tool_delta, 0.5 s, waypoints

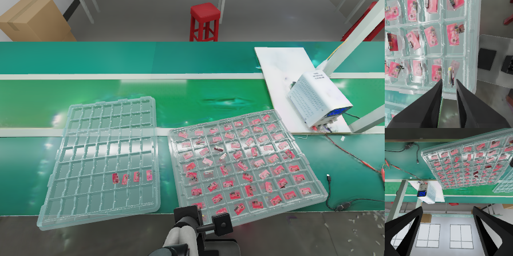R 312 261 -51, 2 81 58, -100 2 0, 89. L 17 556 -6, 26 94 23, 20 19 -96, 23. Camera 615, 1 87 49, 100 -1 0

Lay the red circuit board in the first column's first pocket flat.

L499501516499500500501
